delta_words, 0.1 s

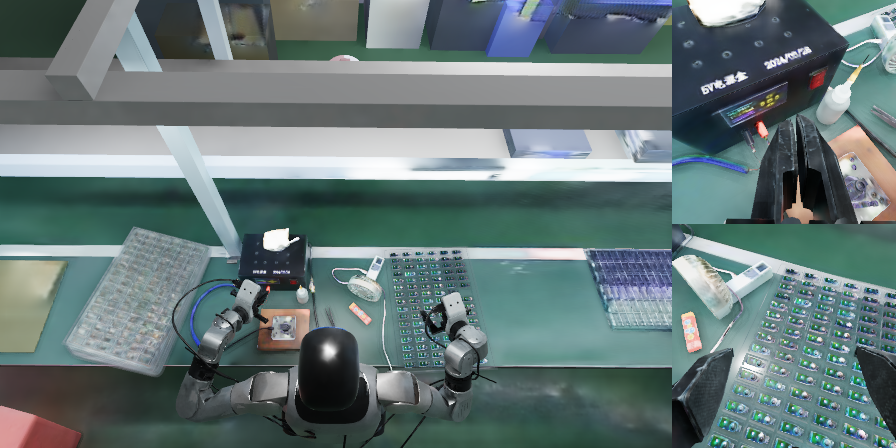R 288 1024 325, -29 60 75, 93 0 36, 82. L -193 1046 367, 44 54 72, 86 -4 -50, 0. Camera 1186, 1 87 50, 100 -1 0

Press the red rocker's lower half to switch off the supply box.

L right 26 down 23 away 8 tipaway 1 cw 1
